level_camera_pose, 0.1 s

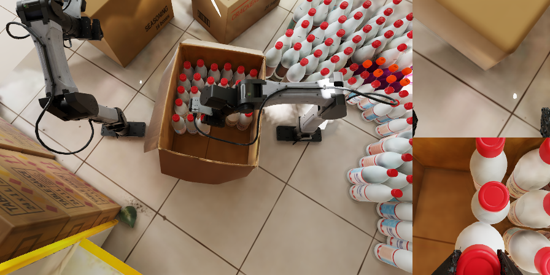R -10 775 263, -51 86 1, 5 2 100, 28. L -428 675 548, 0 89 45, 100 1 -1, 94. Camera 979, 0 97 24, 100 0 0
R498694316449586501505502600028 L393669387500589545600501499094

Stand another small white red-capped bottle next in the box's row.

R493697318446584503503498600014
